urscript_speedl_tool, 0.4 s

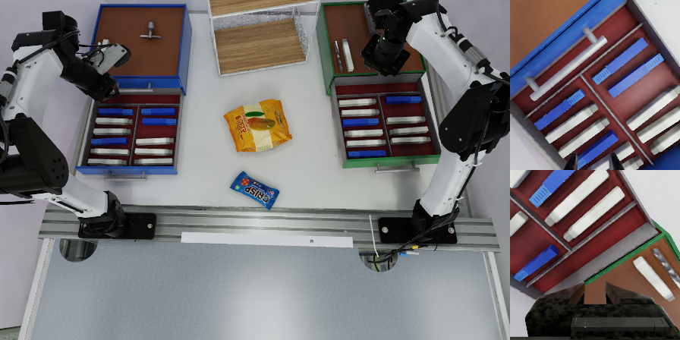R 330 725 570, 13 96 25, -81 -4 59, 23. L -378 720 495, 16 95 26, 78 4 -63, 22. Camera 898, 0 94 35, 100 0 0

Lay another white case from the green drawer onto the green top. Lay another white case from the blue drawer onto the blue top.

speedl(in_tool([0.013, -0.079, -0.005, 0.13, -0.01, 0.46]), a=5) # right
rq_move(195) # right
speedl(in_tool([-0.032, 0.114, 0.001, -0.14, 0.01, 0.44]), a=5) # left
rq_move(197) # left
